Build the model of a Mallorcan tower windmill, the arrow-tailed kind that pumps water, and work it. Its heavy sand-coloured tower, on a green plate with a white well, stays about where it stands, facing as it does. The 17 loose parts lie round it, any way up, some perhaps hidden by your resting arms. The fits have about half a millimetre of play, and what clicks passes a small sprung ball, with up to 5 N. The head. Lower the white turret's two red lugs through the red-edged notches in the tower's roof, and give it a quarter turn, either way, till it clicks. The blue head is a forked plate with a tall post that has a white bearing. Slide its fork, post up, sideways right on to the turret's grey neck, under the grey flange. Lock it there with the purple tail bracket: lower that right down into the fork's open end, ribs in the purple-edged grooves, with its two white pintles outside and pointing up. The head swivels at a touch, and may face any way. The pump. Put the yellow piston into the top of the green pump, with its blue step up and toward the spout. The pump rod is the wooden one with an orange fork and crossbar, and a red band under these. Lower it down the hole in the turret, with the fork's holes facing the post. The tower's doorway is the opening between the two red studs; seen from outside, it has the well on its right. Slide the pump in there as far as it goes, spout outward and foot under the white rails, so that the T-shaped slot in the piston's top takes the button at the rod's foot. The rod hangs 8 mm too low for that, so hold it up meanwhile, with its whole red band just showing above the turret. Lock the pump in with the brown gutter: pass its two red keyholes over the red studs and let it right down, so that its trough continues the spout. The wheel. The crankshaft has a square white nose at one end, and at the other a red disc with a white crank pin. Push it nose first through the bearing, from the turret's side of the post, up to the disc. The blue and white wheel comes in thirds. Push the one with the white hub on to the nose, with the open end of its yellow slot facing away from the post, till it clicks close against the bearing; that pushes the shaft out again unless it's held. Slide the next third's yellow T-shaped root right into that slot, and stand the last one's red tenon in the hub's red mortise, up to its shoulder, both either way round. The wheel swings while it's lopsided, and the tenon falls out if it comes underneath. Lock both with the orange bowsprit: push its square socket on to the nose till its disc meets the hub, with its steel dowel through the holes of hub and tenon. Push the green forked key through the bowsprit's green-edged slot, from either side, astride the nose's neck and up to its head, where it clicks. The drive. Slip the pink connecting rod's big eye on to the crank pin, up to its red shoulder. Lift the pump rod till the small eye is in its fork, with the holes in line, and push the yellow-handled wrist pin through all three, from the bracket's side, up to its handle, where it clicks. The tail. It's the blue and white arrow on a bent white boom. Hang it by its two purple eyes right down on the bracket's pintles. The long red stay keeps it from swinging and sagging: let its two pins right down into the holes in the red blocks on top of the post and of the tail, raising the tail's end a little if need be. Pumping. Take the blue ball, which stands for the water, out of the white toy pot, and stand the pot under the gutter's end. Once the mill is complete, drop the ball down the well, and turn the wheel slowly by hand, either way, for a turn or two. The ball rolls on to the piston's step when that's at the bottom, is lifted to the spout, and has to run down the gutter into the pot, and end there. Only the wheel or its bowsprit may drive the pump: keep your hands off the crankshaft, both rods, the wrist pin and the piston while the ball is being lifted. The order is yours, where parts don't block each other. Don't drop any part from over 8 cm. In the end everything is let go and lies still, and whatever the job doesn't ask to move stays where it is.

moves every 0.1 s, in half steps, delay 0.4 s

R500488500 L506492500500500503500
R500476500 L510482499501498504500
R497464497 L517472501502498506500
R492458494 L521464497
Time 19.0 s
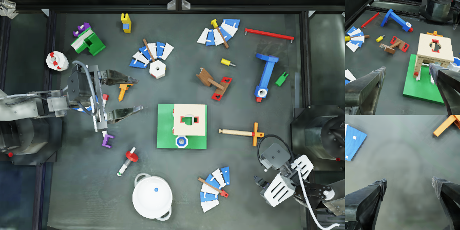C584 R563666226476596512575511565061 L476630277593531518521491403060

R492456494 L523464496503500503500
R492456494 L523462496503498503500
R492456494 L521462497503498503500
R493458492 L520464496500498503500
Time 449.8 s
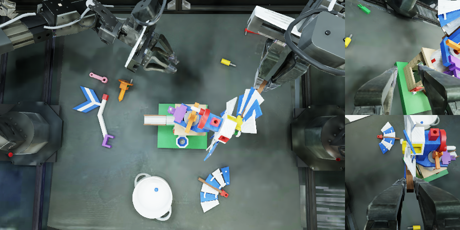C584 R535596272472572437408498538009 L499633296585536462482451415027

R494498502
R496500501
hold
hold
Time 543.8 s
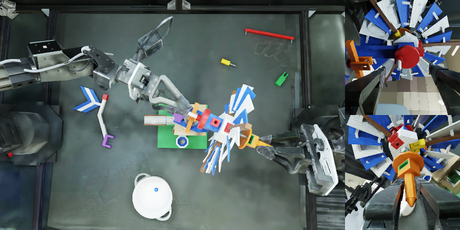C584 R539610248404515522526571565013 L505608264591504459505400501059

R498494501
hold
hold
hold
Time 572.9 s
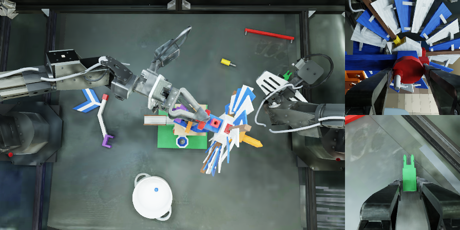C584 R585669297545569556577501437017 L514608259592505460505400499041

R480496480491498508490
R473500475488498511490
R469504474488496511490
R469504474488496511490
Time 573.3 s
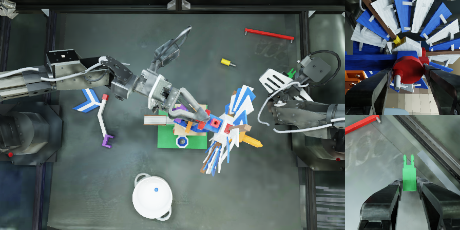C584 R585664297545569556577501437017 L514608259592505460505400499041

R469504474489496512490
R476502481491498511490
R479502479489498509490
R476502476488498508490
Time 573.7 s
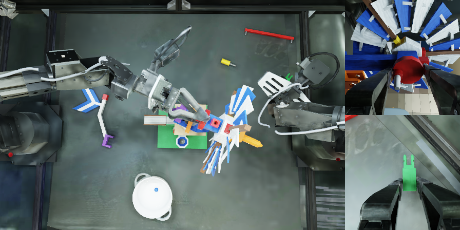C584 R582665292541576551578501437017 L514608259592505460505400499041

R474502470487498509490
R474504470488498511490
R475504469488496511490
R474504470487496509490
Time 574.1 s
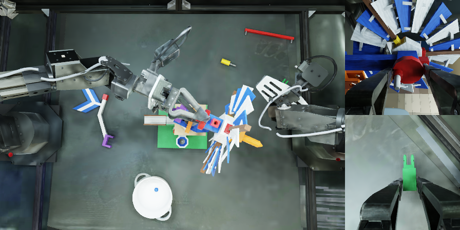C584 R579665288537580547578501438017 L514608259592505460505400499041

R479502476488498508490
R477500477489498509490
R476500473489498509490
R475502469487498509490
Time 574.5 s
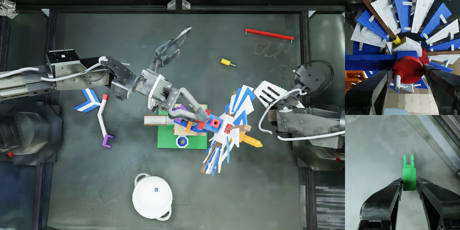C584 R576666283532585541579500439017 L514608259592505460505400499041

R475502469487498509490
R475500469487498509490
R476500473489498509490
R476498473489498509490
